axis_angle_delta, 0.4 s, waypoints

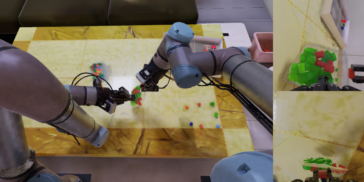R 408 6 153, -9 39 -92, -97 -23 0, 16. L 384 56 106, 21 -84 -50, 12 -49 87, 4. Camera 1 -1 857, 49 5 -87, 2 -100 -4

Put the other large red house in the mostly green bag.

right position: 0.0 -0.1 0.2; rotation: -0.12 0.99 0.07 0.1; gripper: 2.6
left position: 0.0 0.0 0.0; gripper: 0.0
